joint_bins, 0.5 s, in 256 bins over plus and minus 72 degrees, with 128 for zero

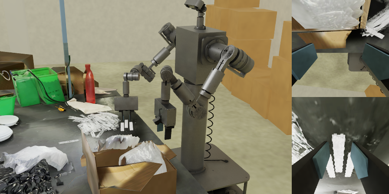R joints 138 -86 21 71 47 -80 -14, 402 -182 17, 5 16 -99, -96 29 0, 38. L joints -122 -88 107 -110 -15 139 -25, 396 412 194, 3 1 -100, 0 -100 -1, 82. Camera 949 1674 876, -32 -88 -34, -94 34 0

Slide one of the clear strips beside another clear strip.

128 128 128 127 128 129 128 0 128 128 128 128 128 128 128 255
